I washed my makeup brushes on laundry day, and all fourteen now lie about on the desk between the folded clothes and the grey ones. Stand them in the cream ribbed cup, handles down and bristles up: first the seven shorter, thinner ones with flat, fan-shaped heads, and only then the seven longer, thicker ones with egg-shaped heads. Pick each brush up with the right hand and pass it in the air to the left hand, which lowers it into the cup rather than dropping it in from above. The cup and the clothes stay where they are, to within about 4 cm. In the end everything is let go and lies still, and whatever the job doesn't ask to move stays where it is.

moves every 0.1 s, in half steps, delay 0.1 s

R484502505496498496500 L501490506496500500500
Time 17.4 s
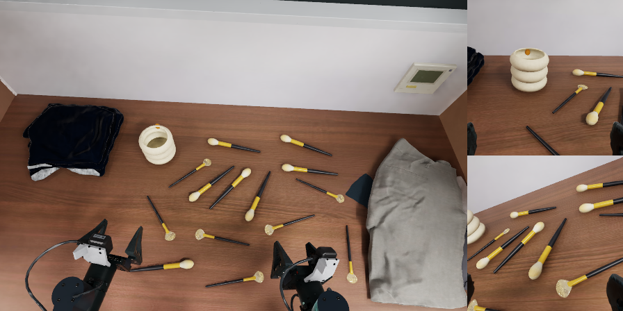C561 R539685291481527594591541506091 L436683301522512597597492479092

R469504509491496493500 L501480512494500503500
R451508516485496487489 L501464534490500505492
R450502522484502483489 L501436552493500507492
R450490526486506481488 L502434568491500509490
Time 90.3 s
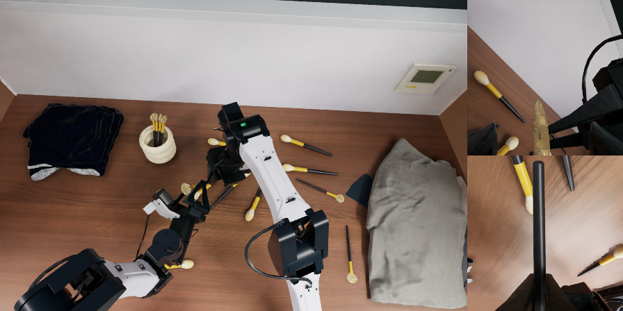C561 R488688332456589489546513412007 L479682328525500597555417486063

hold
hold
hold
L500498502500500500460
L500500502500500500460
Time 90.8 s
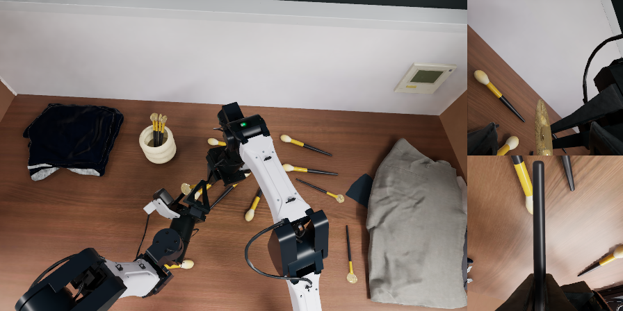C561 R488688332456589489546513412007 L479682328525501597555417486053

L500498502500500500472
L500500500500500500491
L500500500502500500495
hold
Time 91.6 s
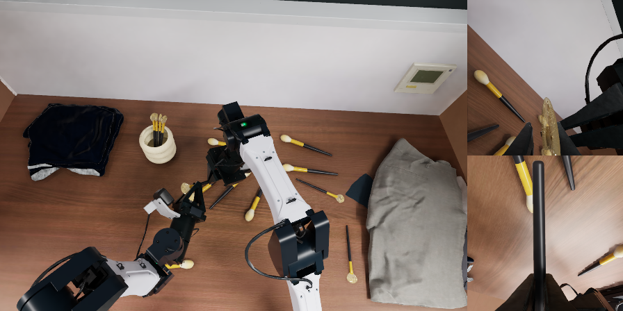C561 R488688332455589490546513412007 L480682329525500597554417486015

L500500500500500502485
L496504500498498502494
L496504498498498502494
R508494501500500502528 L488500503498498502494
R514486503500500502528 L479498508
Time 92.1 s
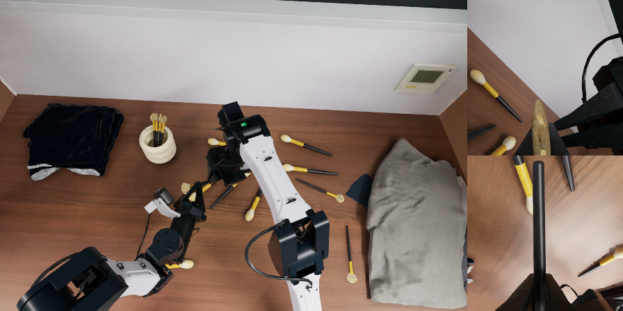C561 R488688332456589490546513412011 L480682329526500597554417485006

R530476503506488499519 L468482519495498510494
R543466512516478501500 L464464525493502515494
R556472525528466500500 L463436533496506518494
R567486526534458497500 L465418541498510520494
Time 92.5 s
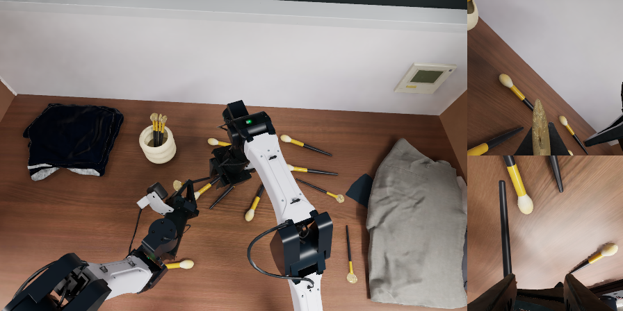C561 R492685331457589488551513415033 L472684332521512597563422496006

R570498522534452495500 L468416545496512524494
R574510516531448491500 L470416547496516524494
R575522514527444490500 L472418549496518526494
R575530514525442488500 L474420550496518528494
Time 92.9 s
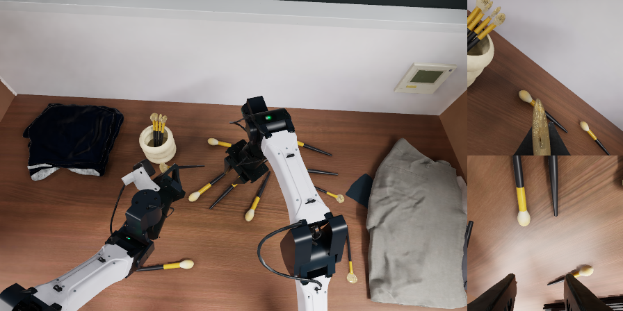C561 R503684333460591492567524430033 L463677341519526595574433504006

R575530514523442488500 L474422550496520528494
R575530512521442488500 L474424552496520528494
R575530512521440488500 L473430557495522531494
R577532509519440488500 L473442561493524533494
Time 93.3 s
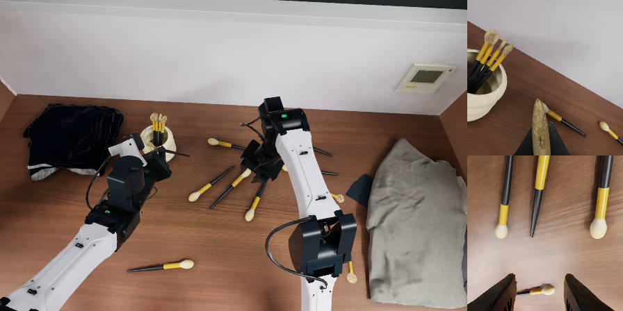C561 R514687336465594494583528452033 L455669349519538590584445506006

R577534509519440488500 L471456563491524533494
R577534509519440488500 L471460563489524533494
R577532509517440486500 L472462565489526533494
R575528514519438488500 L470462567491528533494
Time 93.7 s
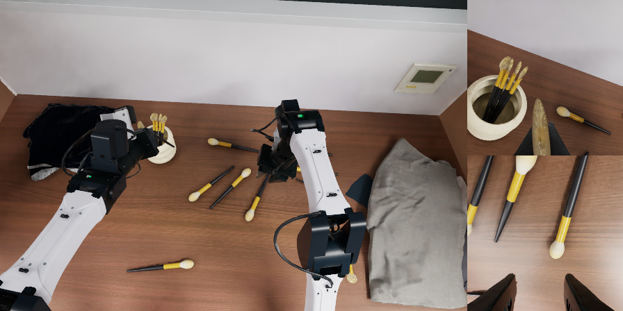C561 R525691336471596493594527478033 L448664359518552583592461504006

R575530514517438488500 L477466564491528533494
R577534513517438488500 L487472559489530533494
R577536511515440487500 L501480552489530533494
R577538511513440487500 L508486547491530531494
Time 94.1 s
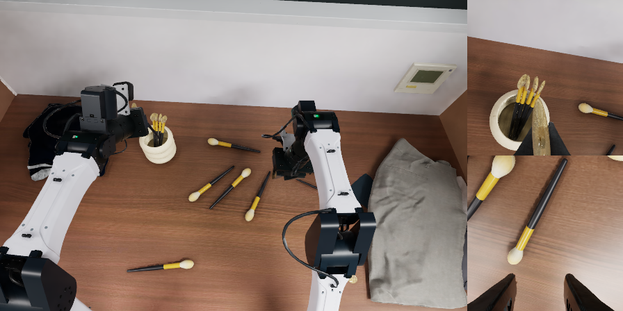C561 R535693338476597496597524504033 L443662368518564575597475499006

R575536510511438487500 L500508548489530531494
R575538510509438487500 L489528553486528529494
R575544510507438487500 L486554543490524523494
R577550509505438486500 L488568529496518518494
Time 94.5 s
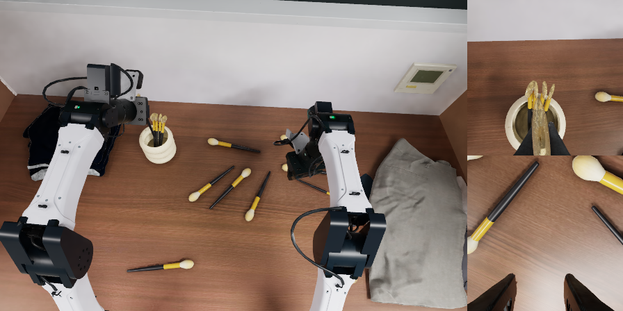C561 R548695340483599499592516535033 L442665376516575564599491486006

R577554509503438486500 L497574512499514510494
R577560507499438486500 L502582500499510506494
R573570506497438486500 L501596490494506503494
R571578508495440486500 L499588486
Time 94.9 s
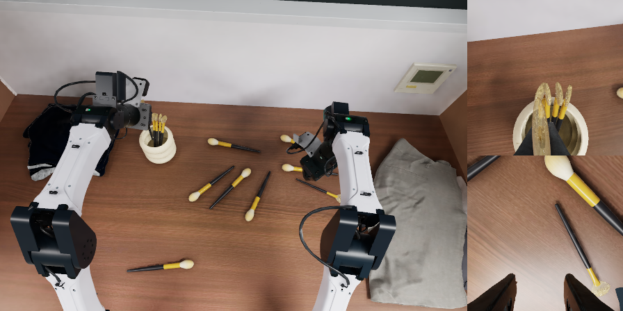C561 R560697342490599503580507560033 L440677380515577563598497480006

R560586503495440486500 L499574488
R550598500493440487500 L499568486
R534604493489444489500 L501548490
R523602490487452491500 L501534490
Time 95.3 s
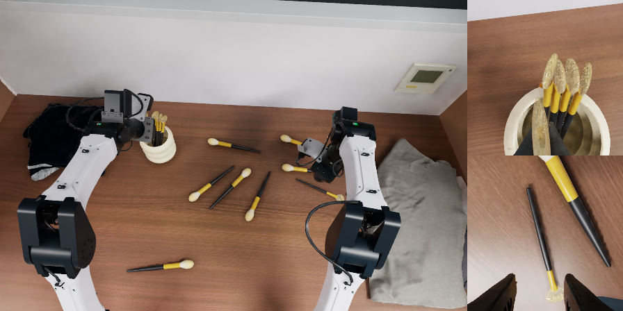C561 R568704345496600505560498580033 L439691379515577562598497480006

R515594489487462493500 L503520494
R511586487488476495500 L503514494
R509578487488486497500 L503510494
R507572487488492499500 L503506494
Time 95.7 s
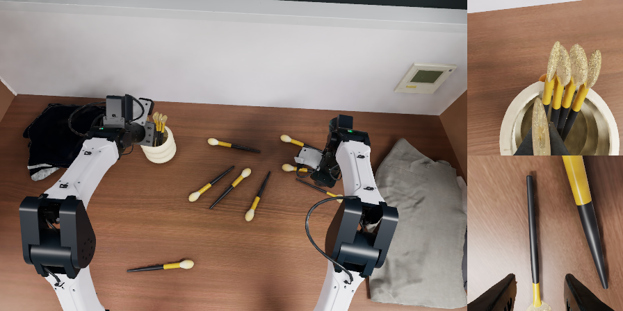C561 R570712345499600505546496589033 L439694378515577562598497480006

R505568488488496501500 L503506494
R505566488488498501500 L503506494
R505562488488498501500 L504504496
R503562488488498501500 L504500496
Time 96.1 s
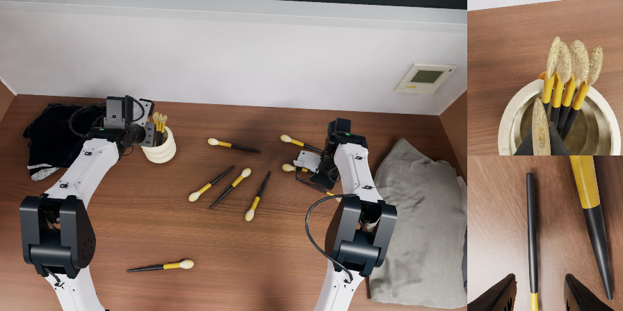C561 R570716345500600505544496590033 L439695378515578561598497479006

R505564488488498501500 L502496498
R505562488488498501500 L502496498
R503558486488498501500 L500494500
R505552486488500501500 L500494500
